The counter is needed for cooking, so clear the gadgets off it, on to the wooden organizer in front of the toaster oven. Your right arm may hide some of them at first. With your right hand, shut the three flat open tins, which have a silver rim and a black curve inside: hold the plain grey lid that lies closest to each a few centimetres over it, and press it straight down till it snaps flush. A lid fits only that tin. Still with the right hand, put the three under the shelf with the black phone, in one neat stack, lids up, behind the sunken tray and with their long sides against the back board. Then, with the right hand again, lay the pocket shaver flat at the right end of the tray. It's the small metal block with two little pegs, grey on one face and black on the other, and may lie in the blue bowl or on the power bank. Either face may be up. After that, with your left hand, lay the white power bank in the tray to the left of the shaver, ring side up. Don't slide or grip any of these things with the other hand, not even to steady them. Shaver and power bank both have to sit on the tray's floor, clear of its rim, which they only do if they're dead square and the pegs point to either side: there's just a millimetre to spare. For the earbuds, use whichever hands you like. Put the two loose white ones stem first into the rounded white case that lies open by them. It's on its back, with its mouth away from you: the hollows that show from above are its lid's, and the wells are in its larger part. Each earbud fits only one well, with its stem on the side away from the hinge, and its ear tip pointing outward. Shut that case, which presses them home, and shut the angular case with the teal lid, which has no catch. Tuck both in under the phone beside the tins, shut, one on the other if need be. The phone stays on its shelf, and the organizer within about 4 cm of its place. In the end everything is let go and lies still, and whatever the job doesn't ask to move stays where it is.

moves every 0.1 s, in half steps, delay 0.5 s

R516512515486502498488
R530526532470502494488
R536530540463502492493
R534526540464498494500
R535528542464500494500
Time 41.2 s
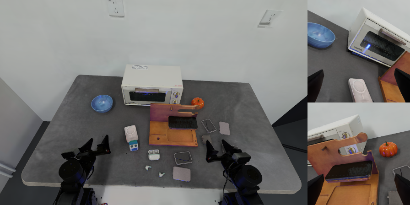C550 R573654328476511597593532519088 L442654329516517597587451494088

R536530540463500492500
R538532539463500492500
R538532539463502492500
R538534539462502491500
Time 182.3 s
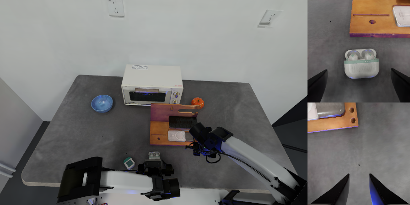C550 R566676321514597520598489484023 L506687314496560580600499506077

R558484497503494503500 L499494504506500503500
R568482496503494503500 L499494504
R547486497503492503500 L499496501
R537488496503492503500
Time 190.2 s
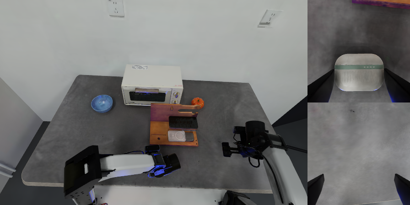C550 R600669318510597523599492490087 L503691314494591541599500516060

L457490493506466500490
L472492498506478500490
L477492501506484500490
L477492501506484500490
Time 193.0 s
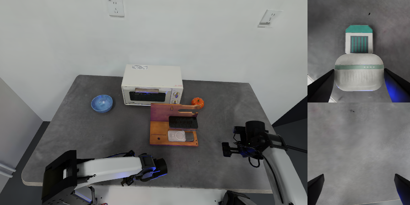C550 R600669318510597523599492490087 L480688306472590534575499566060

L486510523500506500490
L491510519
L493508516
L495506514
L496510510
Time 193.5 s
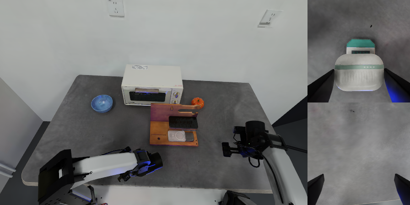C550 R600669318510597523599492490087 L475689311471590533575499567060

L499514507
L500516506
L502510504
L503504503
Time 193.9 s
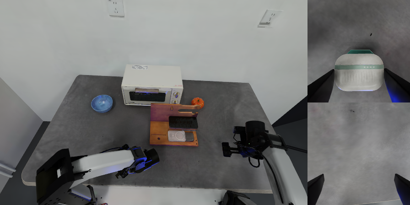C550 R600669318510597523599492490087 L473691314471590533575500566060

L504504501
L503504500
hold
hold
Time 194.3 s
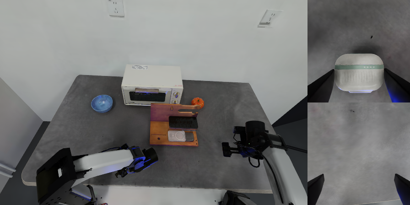C550 R600669318510597523599492490087 L472692315471590534576500565060

hold
hold
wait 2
L503502500499500499514
L503502500499500499514
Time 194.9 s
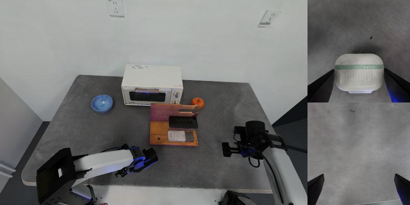C550 R600669318510597523599492490087 L472692315471589534576500565060

L503500500499500499512
L497494500
L496496499
L497496500
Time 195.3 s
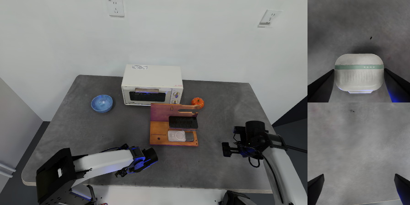C550 R600669318510597523599492490087 L472693315471589534576500565061

hold
L503500497513500510500
L504506496523502519500
L504508496532500525500
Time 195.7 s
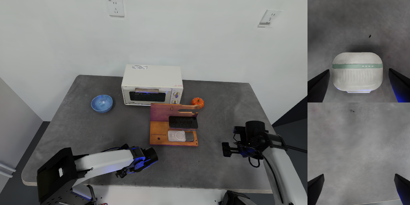C550 R600669318510597523599492490087 L472693315472590534576499565073

L501506499533496523500
L503504497534496522500
L501502499533496523500
L501502496535498525500
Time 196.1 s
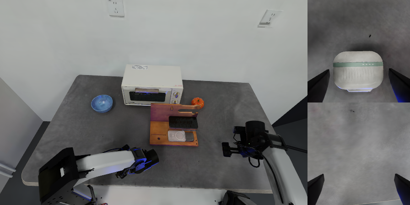C550 R600669318510597523599492490087 L473694314468586539578501563073

L500504497535498525500
L500504494533498523500
L498502496533498523500
L497498497523498514500
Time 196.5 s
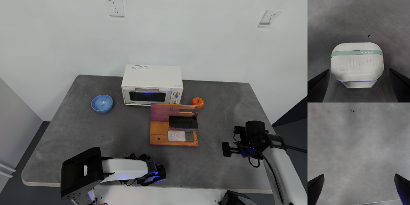C550 R600669318510597523599492490087 L474696313455571554577501563073

L494494500511498505500
L494494500
L494496500
L494496500
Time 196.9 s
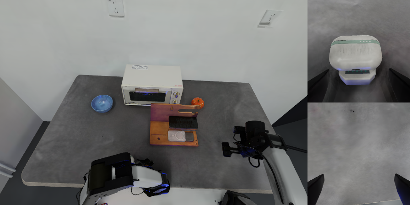C550 R600669318510597523599492490087 L476697312446551566577500563073

L494496500
L496498499
hold
hold
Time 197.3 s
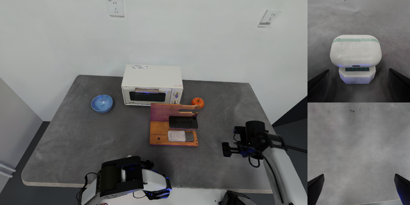C550 R600669318510597523599492490087 L476697312444548568577498564073

hold
hold
hold
L500500500500500500460
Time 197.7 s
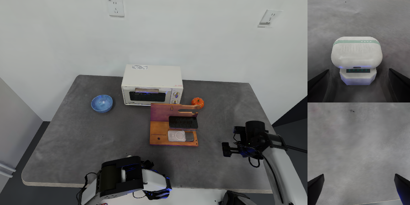C550 R600669318510597523599492490087 L475697312444547568577498564073

L500500500500500500460
L500500500500500500460
L500500500500500500460
L500500500500500500460
L500500500500500500460
L501482501
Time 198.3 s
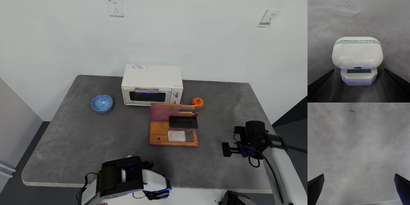C550 R600669318510597523599492490087 L475697312444547568577499564044

L500462503
L516460521501516501490
L529472539500530503490
L542486551500540503490
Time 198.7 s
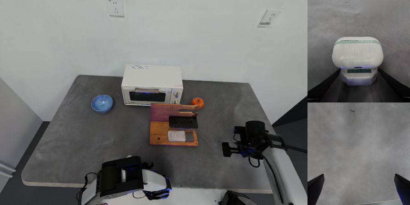C550 R600669318510597523599492490087 L475697312444547568577499564044

L549490555501542501490
L552492555503544503490
L555492555504544501490
L557492557504544501490
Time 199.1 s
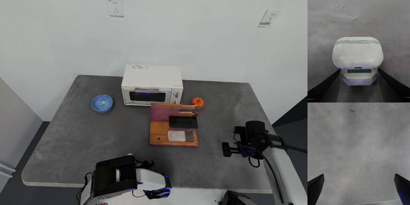C550 R600669318510597523599492490087 L477691315449547572581498558044

L558490558506544500490
L561486558506544500490
L562482559507544498490
L564482558506544497490
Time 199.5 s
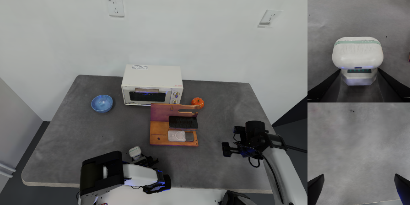C550 R600669318510597523599492490087 L484691324468548582593499536044

L564482555506544497490
L548482537506530494490
L543482533506526494490
L539484534506526494490
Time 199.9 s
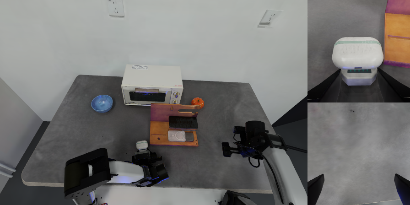C550 R600669318510597523599492490087 L492692333490548587599501511044

L539482537506526494490
L532480525506518494490
L530480520506514494490
L529480522505514491490
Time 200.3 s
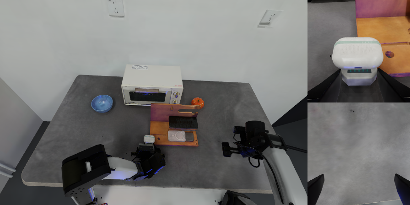C550 R600669318510597523599492490087 L499692340508549587600502490044

L527478523507514490490
L526478522507512490490
L523478516507510493490
L522478518505510491490
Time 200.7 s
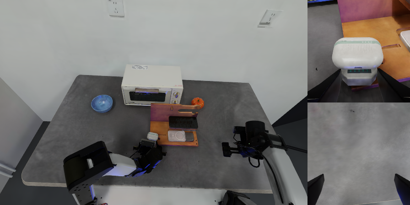C550 R600669318510597523599492490087 L503692344517550585598503479044

L525476521505510491490
L523476516507508490490
L519478515508506491490
L517478514508506491490
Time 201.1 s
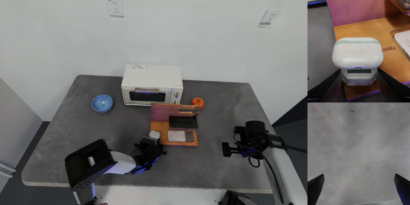C550 R600669318510597523599492490087 L505693346523550584596502473044

L516478512507504493490
L513478510505502491490
L514478508505502491490
L513478510505502491490
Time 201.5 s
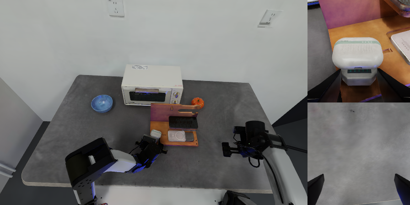C550 R600669318510597523599492490087 L506692347526550582595502469044

L513478510507502490490
L510480507507500493490
L507486504
L503494503
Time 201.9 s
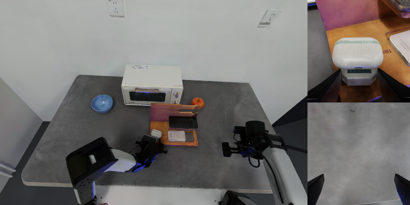C550 R600669318510597523599492490087 L507693348527550582595502467044

hold
hold
hold
hold
